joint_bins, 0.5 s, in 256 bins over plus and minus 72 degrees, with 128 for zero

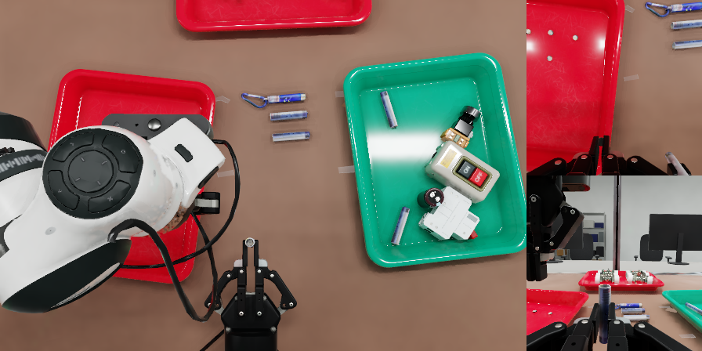R joints 71 48 17 -111 -101 81 156, 307 15 110, 100 -1 0, -1 -100 0, 13. L joints -23 13 -26 -126 8 138 -53, 366 111 144, 2 0 -100, -2 -100 0, 8. Camera 307 -18 865, 14 2 -99, -2 -100 -2

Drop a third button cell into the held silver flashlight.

128 128 128 128 128 128 128 0 116 137 126 142 133 122 113 1
